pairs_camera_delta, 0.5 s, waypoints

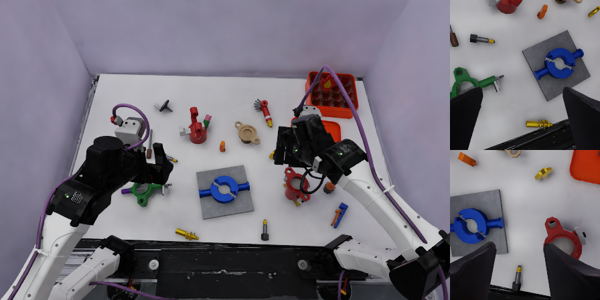R 172 16 861, -18 -17 97, 98 6 20, 51. L -184 33 796, 36 -38 85, 93 12 -34, 87. Camera 965, 0 -51 -86

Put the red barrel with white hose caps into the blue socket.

R: position x=+45 y=+17 z=+27 rotation rx=-16.8 ry=+6.8 rz=+19.3 grip=+1
